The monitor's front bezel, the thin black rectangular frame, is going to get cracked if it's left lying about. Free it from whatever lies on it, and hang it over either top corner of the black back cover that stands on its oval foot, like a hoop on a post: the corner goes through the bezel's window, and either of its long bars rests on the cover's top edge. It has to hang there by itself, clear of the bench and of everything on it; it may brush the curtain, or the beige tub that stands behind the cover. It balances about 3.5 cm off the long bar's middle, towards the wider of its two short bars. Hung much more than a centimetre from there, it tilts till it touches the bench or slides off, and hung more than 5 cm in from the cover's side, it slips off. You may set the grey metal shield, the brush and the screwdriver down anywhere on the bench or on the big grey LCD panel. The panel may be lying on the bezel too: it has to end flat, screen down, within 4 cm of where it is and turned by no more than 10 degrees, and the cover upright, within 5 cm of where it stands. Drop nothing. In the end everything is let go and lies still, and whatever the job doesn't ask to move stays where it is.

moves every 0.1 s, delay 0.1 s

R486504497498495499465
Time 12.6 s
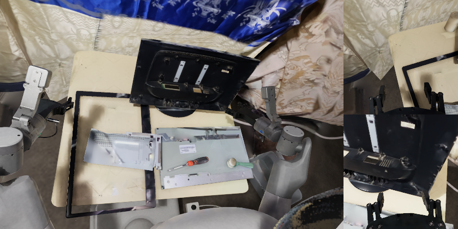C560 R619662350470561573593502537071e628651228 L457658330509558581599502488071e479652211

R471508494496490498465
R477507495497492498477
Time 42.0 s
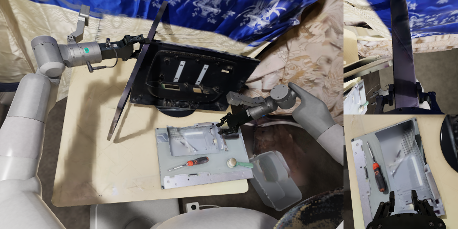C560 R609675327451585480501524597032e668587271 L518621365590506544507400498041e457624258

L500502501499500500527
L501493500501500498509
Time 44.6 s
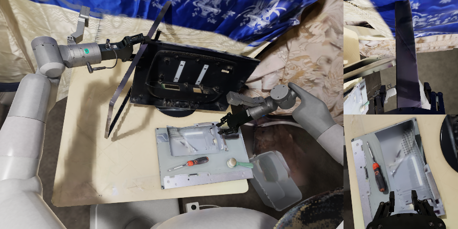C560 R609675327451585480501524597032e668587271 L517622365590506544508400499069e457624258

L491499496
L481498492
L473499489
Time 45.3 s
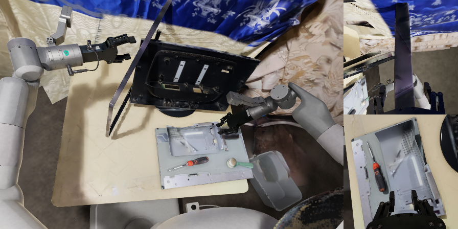C560 R609675327451585480501524597032e668587271 L506620360590506544507400498069e450621253

L490501495
L489500495
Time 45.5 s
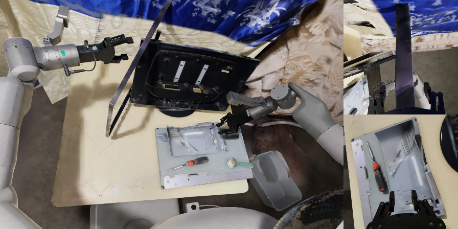C560 R609675327451585480501524597032e668587271 L504621359590506544508400499069e448619252

L491500496e490490496
L492500496e489488497
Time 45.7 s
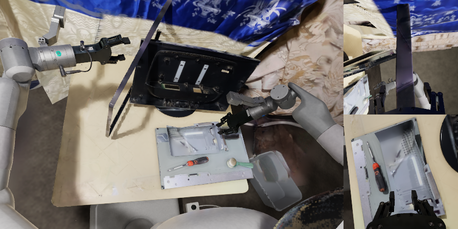C560 R609675327451585480501524597032e668587271 L503620358590506544507400499069e447619251

L493502497
L494501498
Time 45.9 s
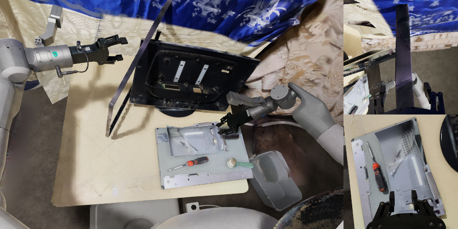C560 R609675327451585480501524597032e668587271 L501620357590506544507400499069e445616250

L495500497
L494500497
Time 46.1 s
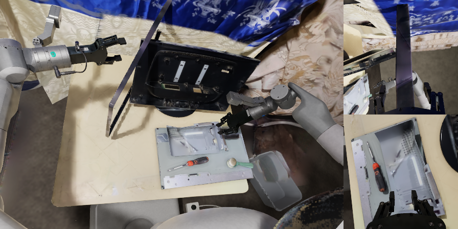C560 R609675327451585480501524597032e668587271 L500620357590506544508400499069e444616250

L495500498e493489498
L498500499e494490500
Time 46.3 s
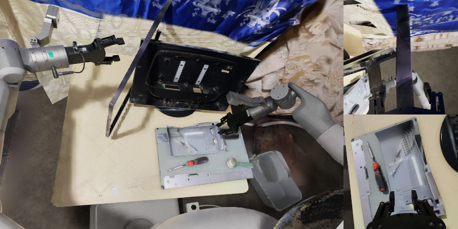C560 R609675327451585480501524597032e668587271 L499620356590506544507400499069e444615249

L498502500
hold
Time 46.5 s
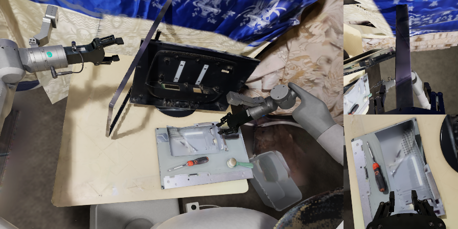C560 R609675327451585480501524597032e668587271 L499620356590506544507400499069e442613249

hold
hold
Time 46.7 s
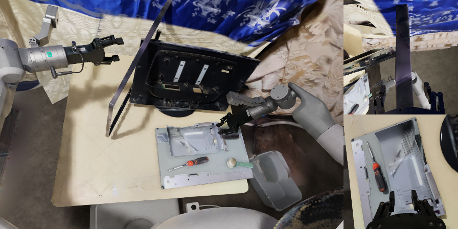C560 R609675327451585480501524597032e668587271 L499620356590506544507400499069e442613249

hold
hold
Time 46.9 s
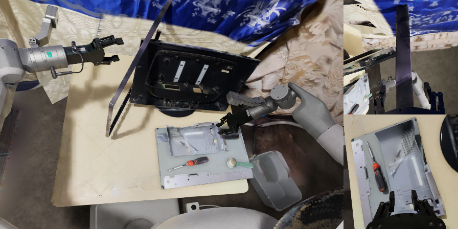C560 R609675327451585480501524597032e668587271 L498620356590506544508400499069e442613249

hold
hold
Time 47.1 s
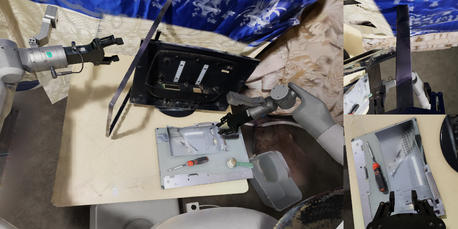C560 R609675327451585480501524597032e668587271 L498620356590506544508400499069e442613249

hold
hold
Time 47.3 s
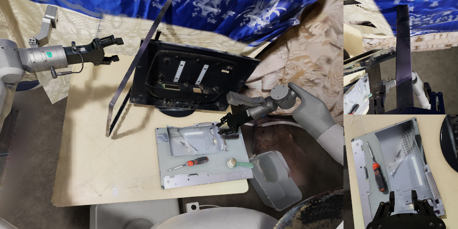C560 R609675327451585480501524597032e668587271 L498620356590506544508400499069e442613249

hold
hold
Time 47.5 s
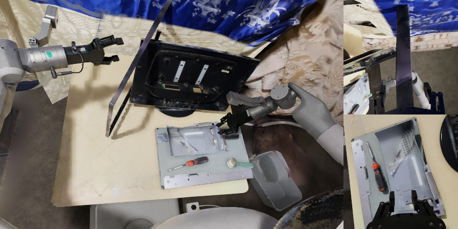C560 R609675327451585480501524597032e668587271 L498620356590506544508400499069e442613249

hold
hold
